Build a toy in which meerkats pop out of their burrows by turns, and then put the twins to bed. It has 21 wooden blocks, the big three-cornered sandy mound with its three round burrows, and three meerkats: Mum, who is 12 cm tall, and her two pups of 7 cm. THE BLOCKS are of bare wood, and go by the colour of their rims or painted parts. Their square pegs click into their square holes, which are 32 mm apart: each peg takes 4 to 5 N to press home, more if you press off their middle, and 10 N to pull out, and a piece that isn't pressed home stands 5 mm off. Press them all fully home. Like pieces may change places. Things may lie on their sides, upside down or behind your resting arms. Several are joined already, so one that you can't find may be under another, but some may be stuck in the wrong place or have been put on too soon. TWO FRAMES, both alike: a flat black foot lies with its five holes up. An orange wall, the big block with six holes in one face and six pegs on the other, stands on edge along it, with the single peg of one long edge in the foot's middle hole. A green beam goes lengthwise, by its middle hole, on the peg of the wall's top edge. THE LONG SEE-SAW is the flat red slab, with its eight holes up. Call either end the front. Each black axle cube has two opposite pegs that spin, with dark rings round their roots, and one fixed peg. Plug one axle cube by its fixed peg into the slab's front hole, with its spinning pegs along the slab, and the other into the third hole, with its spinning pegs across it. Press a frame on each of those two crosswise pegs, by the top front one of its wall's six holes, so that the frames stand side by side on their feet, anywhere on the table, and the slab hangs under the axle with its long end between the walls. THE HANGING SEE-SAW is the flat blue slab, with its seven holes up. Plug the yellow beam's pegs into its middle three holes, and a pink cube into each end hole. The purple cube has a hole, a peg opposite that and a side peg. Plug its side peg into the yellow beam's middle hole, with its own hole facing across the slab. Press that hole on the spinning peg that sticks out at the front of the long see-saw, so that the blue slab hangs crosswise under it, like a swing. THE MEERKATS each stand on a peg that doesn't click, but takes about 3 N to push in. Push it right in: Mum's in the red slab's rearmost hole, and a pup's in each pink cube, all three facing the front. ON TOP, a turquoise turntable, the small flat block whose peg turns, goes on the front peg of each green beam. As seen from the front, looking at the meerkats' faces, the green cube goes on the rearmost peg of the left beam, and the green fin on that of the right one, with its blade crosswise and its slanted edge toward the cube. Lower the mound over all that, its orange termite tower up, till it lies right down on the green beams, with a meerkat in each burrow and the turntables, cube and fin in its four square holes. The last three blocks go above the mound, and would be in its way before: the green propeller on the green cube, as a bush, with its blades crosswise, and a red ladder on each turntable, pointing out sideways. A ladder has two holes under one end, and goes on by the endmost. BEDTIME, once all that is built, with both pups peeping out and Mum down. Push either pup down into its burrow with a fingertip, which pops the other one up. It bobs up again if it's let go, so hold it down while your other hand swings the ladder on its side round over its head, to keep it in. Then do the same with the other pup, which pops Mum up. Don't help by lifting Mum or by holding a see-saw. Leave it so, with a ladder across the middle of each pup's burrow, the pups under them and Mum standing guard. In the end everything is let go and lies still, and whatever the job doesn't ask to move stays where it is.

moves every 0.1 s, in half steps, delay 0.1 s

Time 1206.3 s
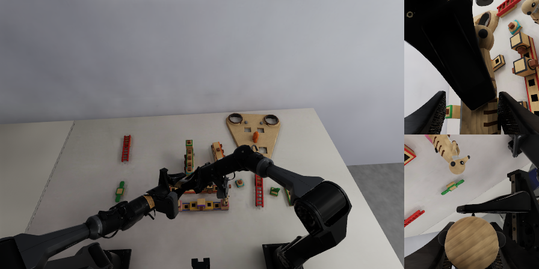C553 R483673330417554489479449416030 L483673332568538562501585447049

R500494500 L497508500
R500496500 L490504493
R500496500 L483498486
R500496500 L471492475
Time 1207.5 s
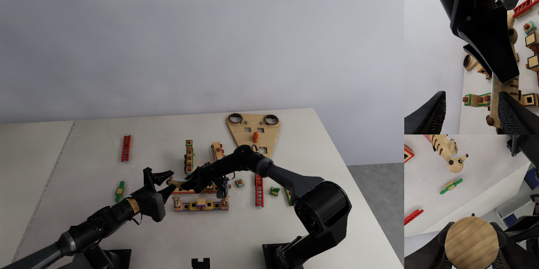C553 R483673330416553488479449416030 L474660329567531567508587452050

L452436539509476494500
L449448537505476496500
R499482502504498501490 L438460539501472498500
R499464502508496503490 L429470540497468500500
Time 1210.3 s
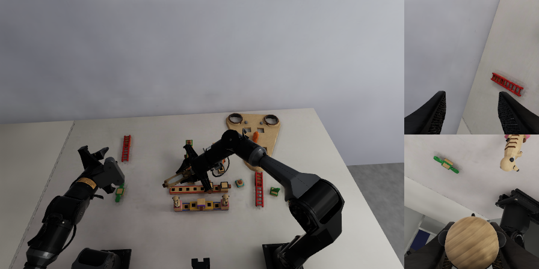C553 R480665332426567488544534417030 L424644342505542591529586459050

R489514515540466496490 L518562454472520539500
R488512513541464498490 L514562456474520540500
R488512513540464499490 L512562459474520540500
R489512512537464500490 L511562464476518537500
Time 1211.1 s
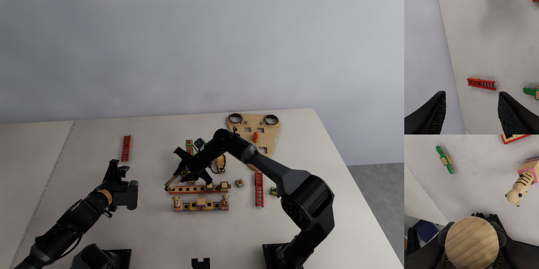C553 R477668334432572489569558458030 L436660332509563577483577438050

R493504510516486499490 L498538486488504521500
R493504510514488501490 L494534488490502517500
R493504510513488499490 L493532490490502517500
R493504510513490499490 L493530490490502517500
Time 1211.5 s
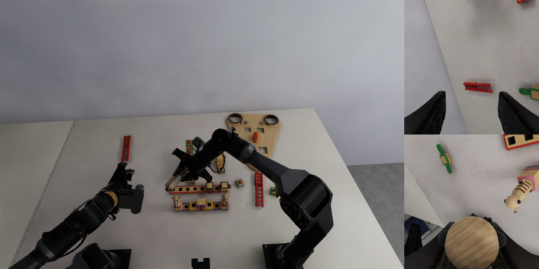C553 R477669334433573489572561466030 L438663331509567574475573437050

R493504507512490501490 L493530490488502516500
R493504507510490500490 L490530490489500515500
R493504507507494500490 L487524491492498514500
R495504506506496499490 L484520491493498513500
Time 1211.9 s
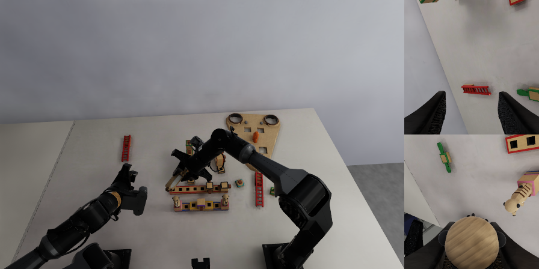C553 R477669335433574489573562472030 L440665330508569572470571436050

R495502506 L480516493495496511500
R495502506 L480516493493496510500
R495502506 L480516493493496510500
R494502505 L482516494496496509500
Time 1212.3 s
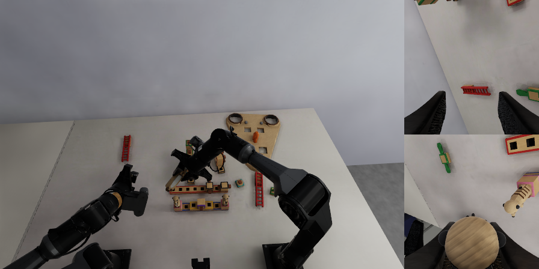C553 R477670335434574489574562473030 L440666330508569572469570436050

R494502505 L483516493494496508500
R494502505 L482516494494494508500
R495502506 L482514494494496508500
R495502506 L482514494494496508500
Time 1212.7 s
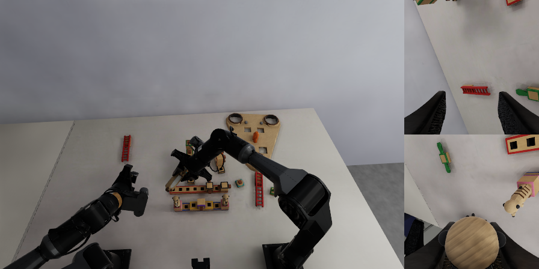C553 R477670335434574489574562473030 L440666330508569572469570436050

R496500505 L482514494496496509500
R496500505 L483514493494496508500
R496500505 L483514493494496508500
R496500505 L482514494494496508500
R496502505 L482514494494496508500
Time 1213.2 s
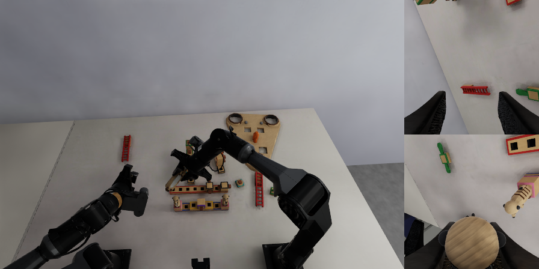C553 R477670335434574489574562473030 L440666330508569572469570436050

L483514493494496508500
L483514493494496508500
L483514493494496508500
R496502502512488501490 L499536487490504520500
R494506505524476500490 L515558479485514531500
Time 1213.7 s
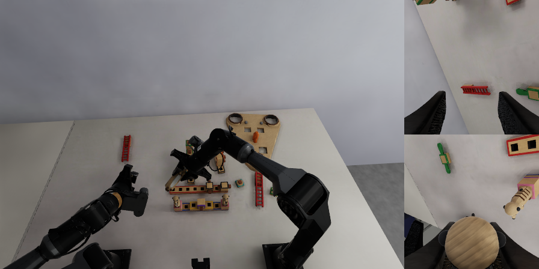C553 R476670335434574489574562475030 L440666330508569571468570436050

R491508509533468499490 L524572473484520540500
R491508509534464497490 L521572471487522545500
R490508510534464497490 L518566471492522546500
R492508511533464499490 L514560471496522546500
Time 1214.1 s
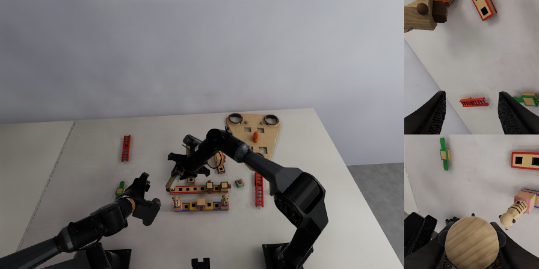C553 R475671336436576490577564495030 L447675327506575566451560437050

R491508509533464499490 L511554471501524547500
R490508510533464499490 L508548471503524547500
R490508510534464497490 L507542473509526546500
R490506510534462497490 L506538475512526545500
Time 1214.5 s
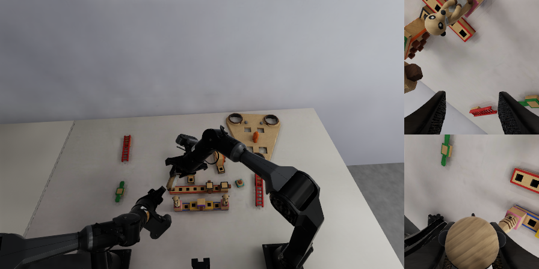C553 R474673337439579491575561526030 L455685321501577564426544449050

R491506509534462497490 L505532476517528542500
R490506510533462499490 L504528478518528540500
R489506509533462499490 L505522479522528538500
R489506509533462499490 L507516480523528536500
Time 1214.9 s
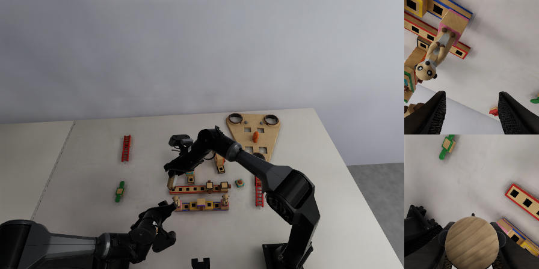C553 R473674339441580492568554549030 L460691316500574567413533464050

R489506509532462496490 L506512482525530533500
R490506510532462496490 L504508484528530530500
R490504510532462496490 L501504488527524527500
R490504510531462498490 L499498494525520523500
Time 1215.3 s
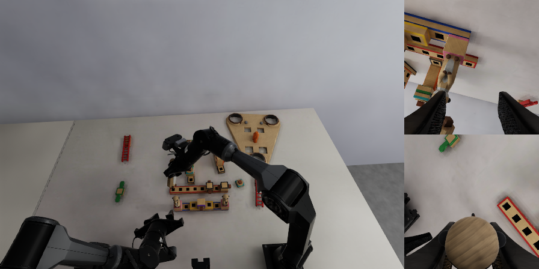C553 R471676340444583494553541574030 L465696309505567574403520487050

R489504509531462498490 L493492503520510517500
R489506509531462498490 L486490509516504512500
R489506509532462496490 L482488514514498508500
R489504509532460496490 L481488516513498507500
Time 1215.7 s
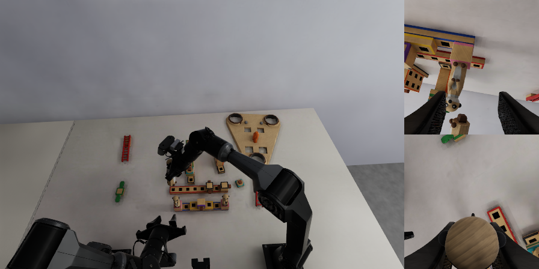C553 R469677341447585496536527589030 L467697307507564577401516496050

R487506511531460498490 L481488516511498508500
R487508511531460498490 L479488515511498508500
R485524511531462498490 L481488516511498508500
R483538510531462498490 L481488516511498508500
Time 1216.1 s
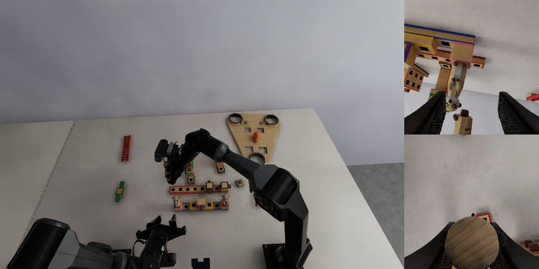C553 R468679342449586497514511598030 L467697307508564577401516496050

R486554512523474499490 L481488516511498508500
R493562510514486501490 L481488516511498508500
R497560508507496500490 L479488515511498508500
R497548508 L483490513510498507500
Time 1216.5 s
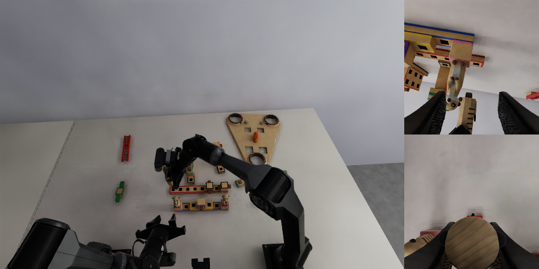C553 R467687343451587498498501600030 L466696308507563577401516496050

R495536506 L490492507506498505500
R494522505504502505490 L494494505
R494518505504502505490 L495496504
R494516505 L495496504
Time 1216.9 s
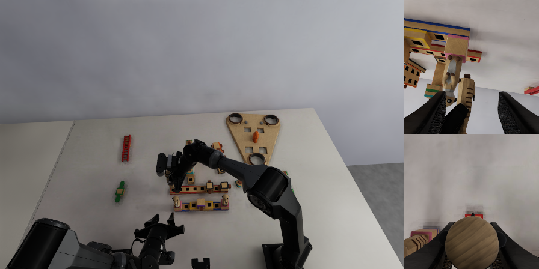C553 R467694343452588498497500600030 L465696309506561579401514496050

R495516506 L495496504
R496518505 L495496504
R496518505 L495496504
R496518505 L495496504
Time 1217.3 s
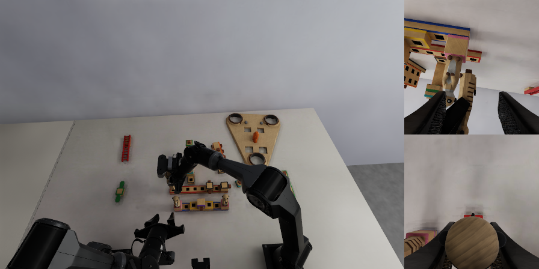C553 R467697343452587499496499600030 L465696309505561579401514496050

R496512505 L496496502
R496506505
R495500506
R496500505
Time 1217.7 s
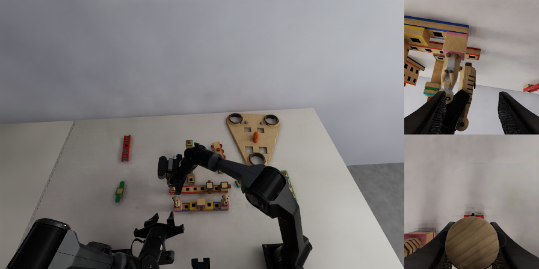C553 R467699343451587499496499600030 L465695309505560580401514495050

R496500505
R499500504
hold
hold
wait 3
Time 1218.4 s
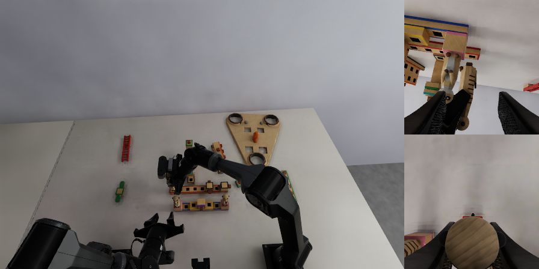C553 R467699343451587499497499600030 L464695309505560580401514496050

hold
hold
hold
R500504500
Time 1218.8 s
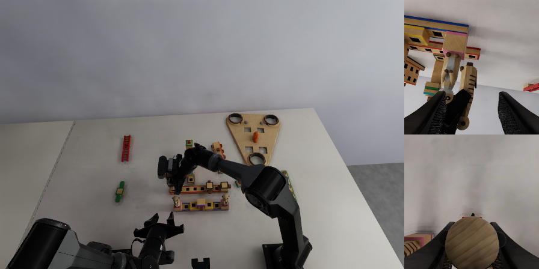C553 R466699344450587500498499600030 L464695309505560580401514496050

R498510499
R498514499
R500518497
R501516498
R501510498
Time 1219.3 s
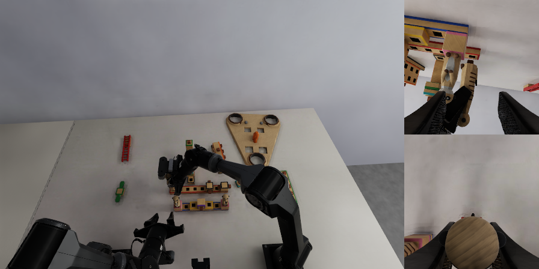C553 R467701344450587500498499600030 L464695309505560580401514496050

R500504500
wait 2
R498504499
R498508499
R498510499
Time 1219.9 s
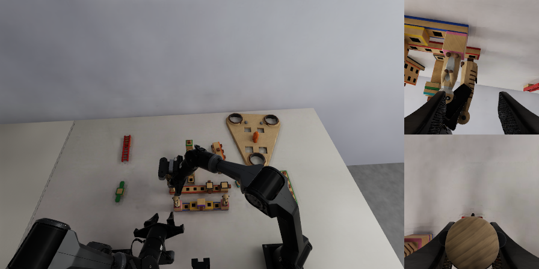C553 R467702343450587500498499600030 L464695309505560580401514496050

R500512497
R497512498
R497512498
R502516494497498498490
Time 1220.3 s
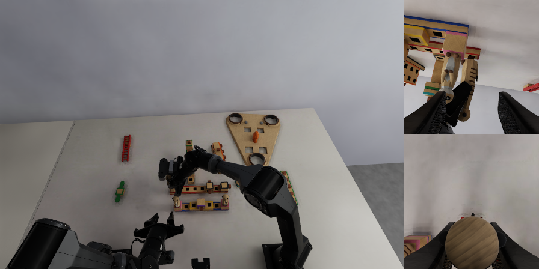C553 R466703344450587500498499600030 L464695309505560580401514496050

R507522493496496495490
R511526491496496492490
R513526489496496492490
R506512495498498496490
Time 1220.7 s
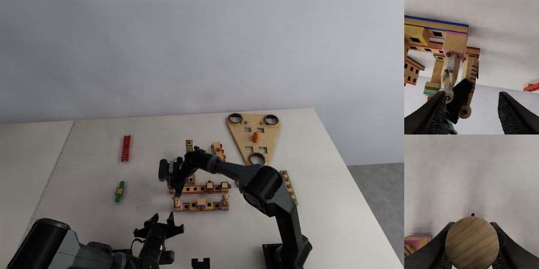C553 R466704343450587499497499600030 L464695309505560580401514496050

R501502498500500500490
R501504498
R502506497
R504504498
R503504500
R503504500
R501504498
R502504497
R502506497
R503506500
R503506500
R501504498
R502506497
R503506500
R506514495498498496490
R509522491499496494490
R515534486497494490490
R523548482494494488490
R524552480493494485490
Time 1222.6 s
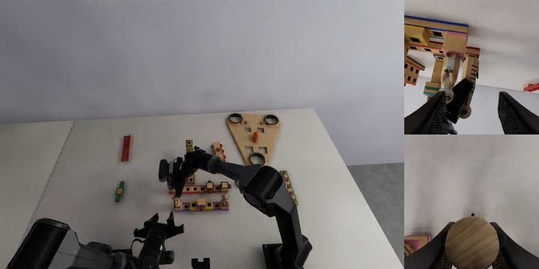C553 R466705343450587499497499600030 L464695309505560580401514496050

R528554478492494484490
R525548479491494486490
R525546479491494486490
R513524489495498494490
R500502497500500500490
R500504497
R502508497
R504508498
R504506498
R504506498
R502508497
R502508497
R504506498
R504506498
R504508498
R504508498
R504508498
R504506498
R504508498498500499520
R502506497498500499520
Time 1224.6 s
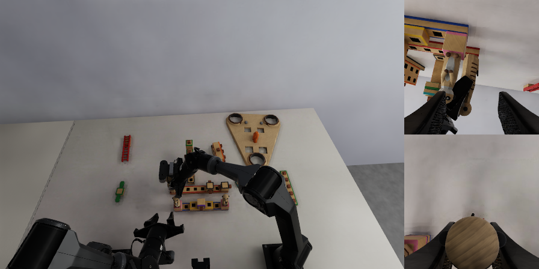C553 R466706343450587499496498600031 L464695309505560580401514496050

R502506497498500499516
R502506497
R502506497
R502506497
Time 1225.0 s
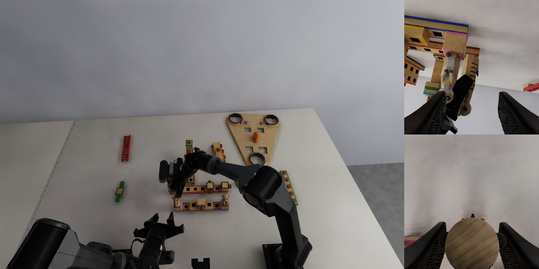C553 R466706343450587500496498600049 L464695309505560580401514496050

R502506497
R504506498
R504506498
R502506497
R502506497
R502506497
R502506497
R502506497
R502506497
R502504497
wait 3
R506486502
R510470503500500503500
R520452502
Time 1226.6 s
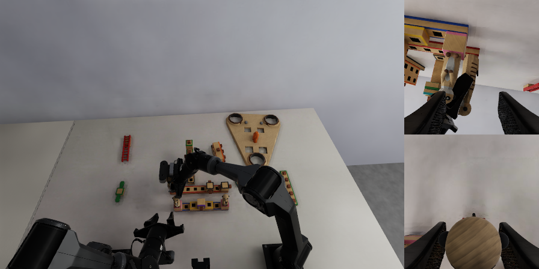C553 R467706343450587499496499600049 L464695309505560580401514496050

R529436504
R539428504501504498500
R548428502504506495500
R557430499503510492500
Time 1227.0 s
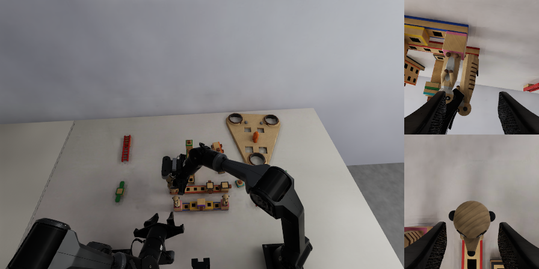C553 R470697343450586500497498600049 L464695309505560580401514496050

R564430499504514491500
R582422502507522487495
R597414506508528486495
R602426512509530487495
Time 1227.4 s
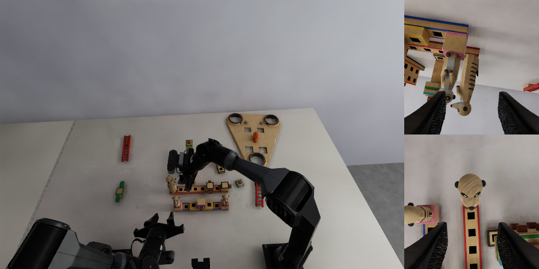C553 R480686343454589507505495600046 L464695309505560580401514496050

R598444518508530489500
R594458520507530490500
R567472516503522492500
R569482520502524494500
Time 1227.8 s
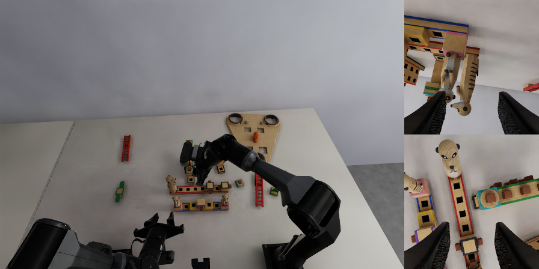C553 R495677345461590517520490597042 L464695309505560580401514496050

R576490525502526494500
R588494531502530494500
R569494525502524494500
R567500523501522496500
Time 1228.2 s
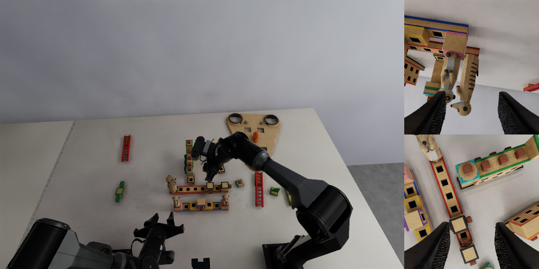C553 R504676348465591522532490594042 L464695309505560580401514496050

R572508527500524497500
R584514533498528499500
R562508527501522498500
R562506527503522500500
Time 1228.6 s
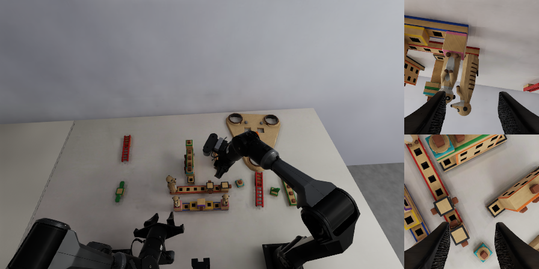C553 R517679352471593524545491589042 L464695309505560580401514496050

R567508526502524501500
R582514530500528500500
R561508524502520501500
R560508519503520500500
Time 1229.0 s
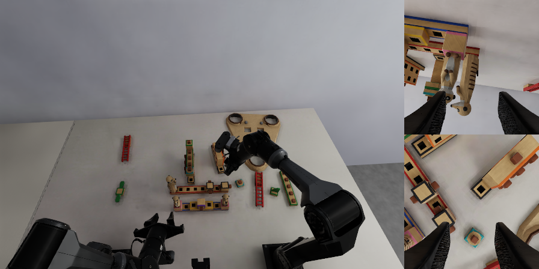C553 R528682356475594525556492583042 L464695309505560580401514496050

R569510517503524500500
R582514517502528501500
R561508514502522501500
R562508510502522501500
